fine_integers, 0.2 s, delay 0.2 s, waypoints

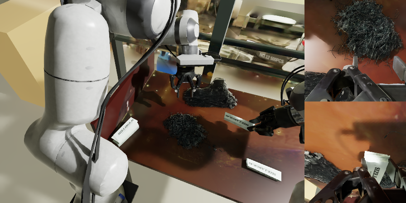R 438 -196 88, 10 55 -83, -99 16 -1, 37. L 477 100 111, -50 -20 -84, -45 89 5, 59. Camera -119 12 731, 61 25 -75, 37 -93 -1
43840,-19557,8776,-17141,20025,5141,3674,47684,9958,11075,6105,-25038,1084,5933

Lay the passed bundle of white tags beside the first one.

40862,-24236,7898,-17433,19888,5412,50,40956,16177,11394,2740,-25598,339,5912
